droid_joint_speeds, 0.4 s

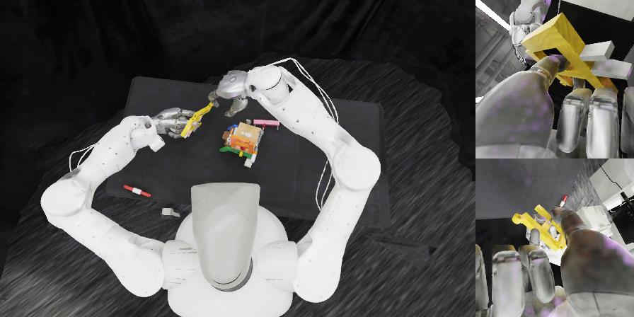R joints 113 -25 -14 73 -82 23 29, 490 36 400, -10 25 -96, -64 -76 -12, 32, tips -46 -75 199, -44 -114 199, -24 -78 98, -3 -82 92, 18 -87 80. L joints 108 -58 -38 89 16 34 -2, 468 129 344, -26 -95 18, 62 -31 -72, 13, tips -41 82 193, -42 103 194, -25 75 101, -5 78 96, 15 80 86. Camera 42 -27 1288, 30 1 -96, 2 -100 -1

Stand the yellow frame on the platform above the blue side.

[-0.01, 0.00, 0.01, 0.00, 0.00, 0.00, 0.00, 0.64, 0.000, 0.000, 0.000, 0.000, 0.000, 0.000, 0.000, 0.000, 0.000, 0.000, 0.000, 0.000, 0.000, 0.000, 0.000, -0.05, 0.11, 0.03, 0.00, 0.03, -0.05, 0.06, 1.00, 0.000, 0.000, 0.000, 0.000, 0.000, 0.000, 0.000, 0.000, 0.000, 0.000, 0.000, 0.000, 0.000, 0.000, 0.000]
